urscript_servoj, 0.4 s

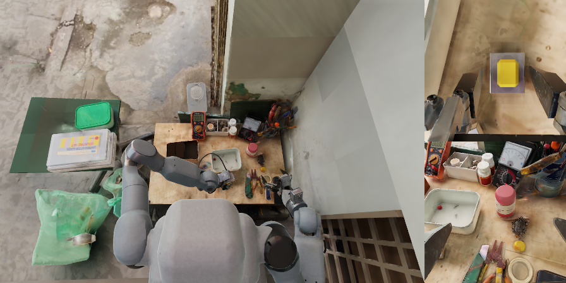R joints -123 69 70 136 28 -28 -30, 295 -320 260, 78 25 -58, 29 -96 -2, 101. L joints -8 -77 97 -99 -93 24 -30, 293 -122 23, 14 -38 -92, -94 -35 0, 48. Camera 60 -19 1337, 35 -1 -94, -2 -100 0
servoj([-2.1486, 1.1991, 1.2279, 2.3793, 0.4947, -0.4835, -0.5279]) # right
rq_move(0) # right
servoj([-0.1455, -1.3505, 1.6864, -1.7292, -1.6195, 0.4184, -0.5244]) # left
rq_move(135) # left

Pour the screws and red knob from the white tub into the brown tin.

servoj([-0.1919, -1.3312, 1.6640, -1.7848, -1.6556, 0.4433, -0.5389]) # left
rq_move(133) # left
